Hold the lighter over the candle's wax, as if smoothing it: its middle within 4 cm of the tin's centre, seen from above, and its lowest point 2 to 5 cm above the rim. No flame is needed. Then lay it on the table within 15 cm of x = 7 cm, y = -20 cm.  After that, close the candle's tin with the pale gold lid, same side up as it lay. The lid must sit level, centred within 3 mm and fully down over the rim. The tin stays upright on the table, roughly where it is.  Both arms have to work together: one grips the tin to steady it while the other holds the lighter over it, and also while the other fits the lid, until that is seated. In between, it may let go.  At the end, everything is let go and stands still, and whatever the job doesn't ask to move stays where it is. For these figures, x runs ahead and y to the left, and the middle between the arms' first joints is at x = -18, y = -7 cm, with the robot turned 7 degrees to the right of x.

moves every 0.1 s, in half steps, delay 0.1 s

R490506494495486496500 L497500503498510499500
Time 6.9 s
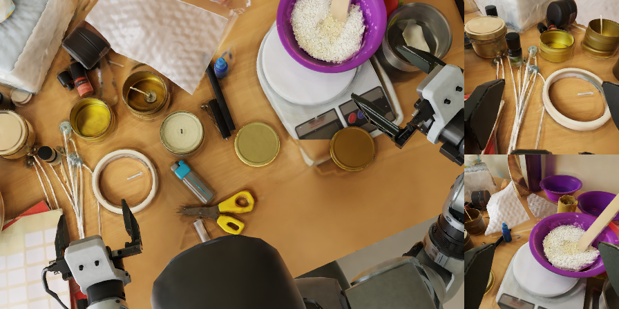C581 R538696304429528565568504573082e559704240 L445723263478532592597498524082e471704178

R479514487490470492500 L495502507496520498500
R470518483490460487494 L492506508494526498500
R468518483490458487494e542466509 L491510505494524498500
R466518482490458487493e542462509 L491510505494524498500
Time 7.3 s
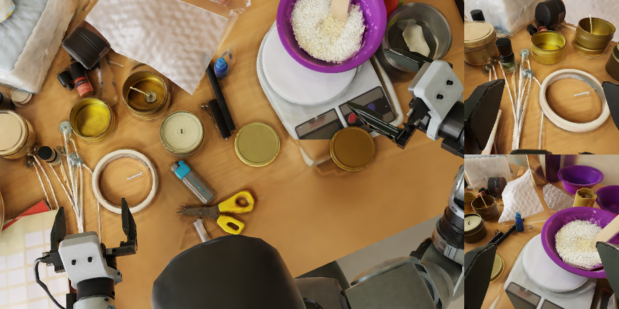C581 R535699302421537549553504584077e563701242 L445723265492534594600499509082e465705179

R466516482492456488500 L492508508494524498500
R466514484494458489495 L494508508494526498500
R468516483495458487500 L494510508494526500500
R471516481495458485495e523462527 L495510507494524500500
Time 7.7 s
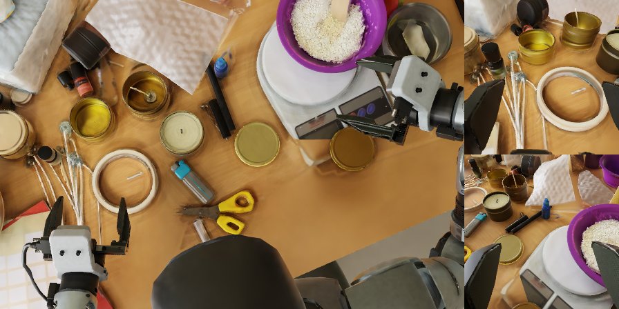C581 R529702299415546525530505595071e568695245 L445724267508536593600499492082e458705181

R473516482495458485500e523458529 L495510507494524500500
R471514481497458486495 L497508507494524498500
R470514483498458488500 L496508509494526500500
R472514484500458485495 L498506510496524500500
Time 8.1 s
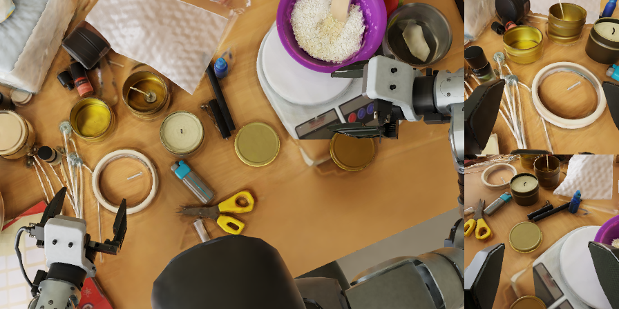C581 R524705295416555501504506600066e571689251 L445725268524540589597498475082e451704184

R476516486501460483500e504464538 L499506508496524500500
R476516484503460482494e502462538 L503506508496526500500
R475514483502458486500 L503506508496526500500
R471514486503458486495 L503506508496526500500
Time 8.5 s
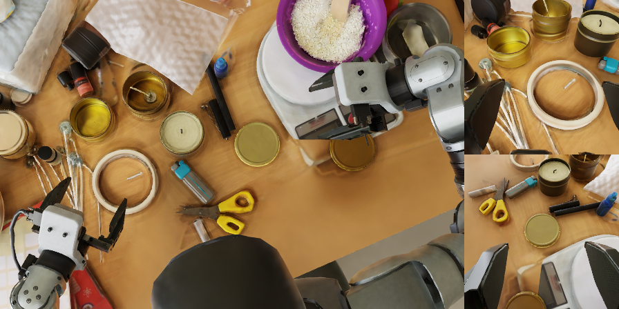C581 R520709292426564481479506598059e570684258 L446726270538542582591498459082e445704189

R474516485503460486500 L503506508496526500500
R476516484506460485495 L504506506497526501500
R476514486508460486500 L502506505497524503500
R476514486508460486495 L502506505496524505500
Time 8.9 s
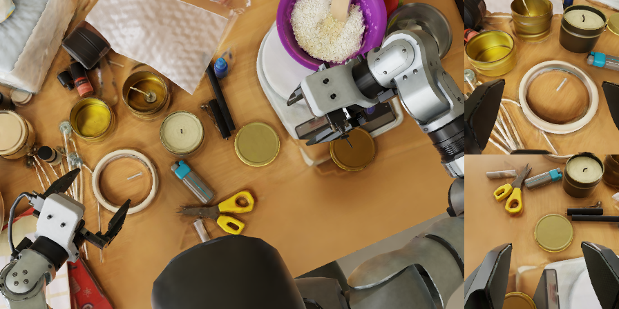C581 R515712289440572465455505589054e566680265 L448727271552543574583497444082e441703194

R477516486508460486500 L502506505496526505500
R479516487510460487495 L503506503496526505500
R479516489512460487500 L504504502496526505500
R478516491513460488500 L504504500498524506500
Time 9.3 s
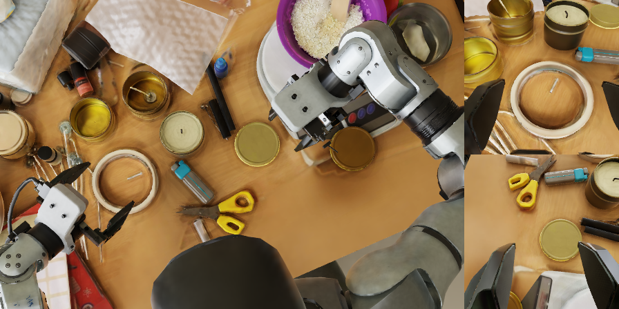C581 R511715286457578456434506575048e561677271 L451728272563546563572497430082e437702198

R476516490513460490500 L504502500498524506500
R476516490515460491500 L498500499498516504500
R475514492516460492500 L493498501500506504500
R474512494518460492500 L488498502
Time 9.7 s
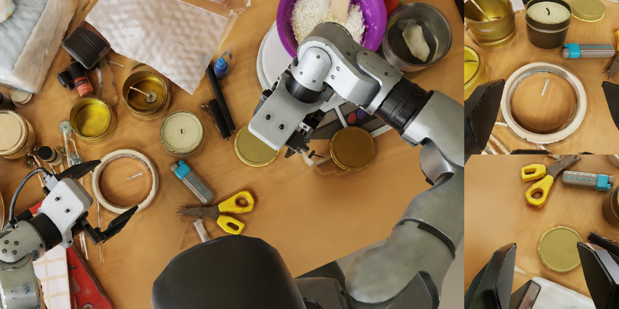C581 R507719283474584453417506556048e555676276 L453729271570547554563496422082e436702202

R473512493518460494500 L488496504
R472512495519458495500 L488496504
R472510495519458497500 L488496504
R471510497520460498500 L490496504
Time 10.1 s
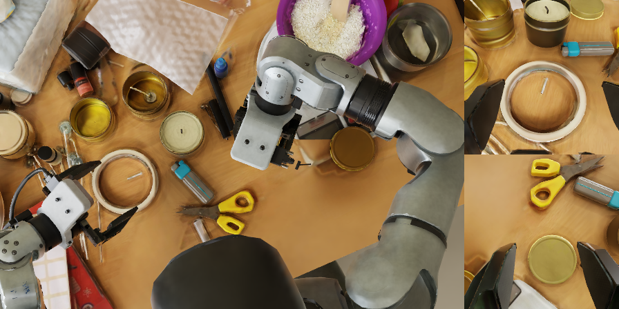C581 R502722281490589456405505532048e548675279 L452729271569548554563497422082e436701202

R471510497520460499500 L492496503
R470508499522460500500e459480516 L497496503
R468508500521460502500e457476515 L498498504
R469510496520460504500
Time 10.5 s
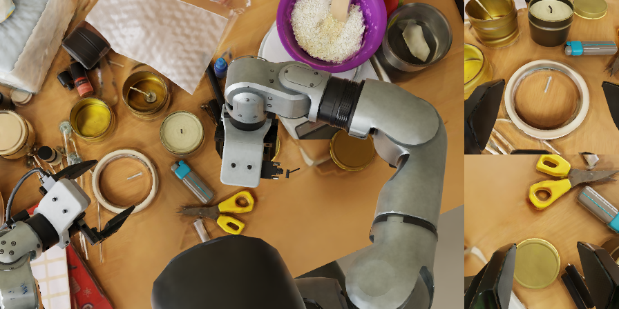C581 R498725279502594465400505507048e541675281 L451729272568548555564498423082e436701202

R468514493518458503500
R467508497519458506500
R463506500520458508500e458480507
R463506500520460510500e461474506
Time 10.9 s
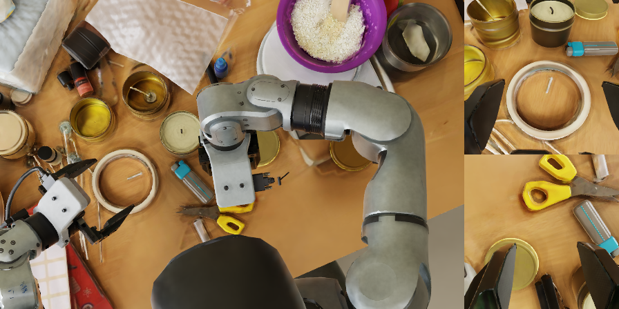C581 R493728277508597475402503481048e534674282 L451728272568548555564498423082e436701202

R465510496520460508500
R466512494518460509500
R462508497519458512500
R472500504513472510500
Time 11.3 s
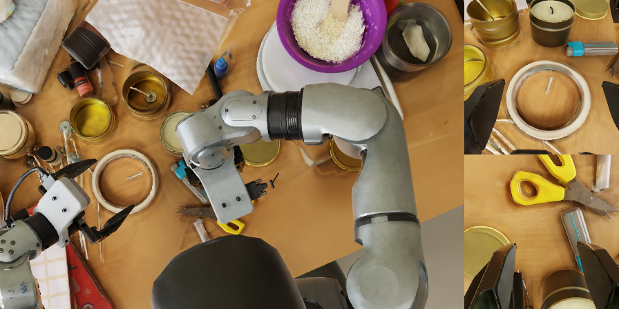C581 R488732274509599487410502456048e528672283 L451728272568548555564498423082e436701202

R474498505511476509500e478480500
R472498504511476511500e477480499
R471500501511476509500
R480498502508486508500
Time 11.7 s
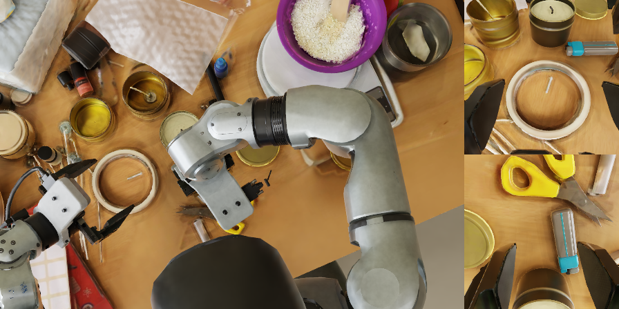C581 R485734274507600493418502443048e524671282 L451729272568548555564498423082e436701202

R479494504508486508500
R476494505509484510500
R475496503509482510500
R473496502509482510500
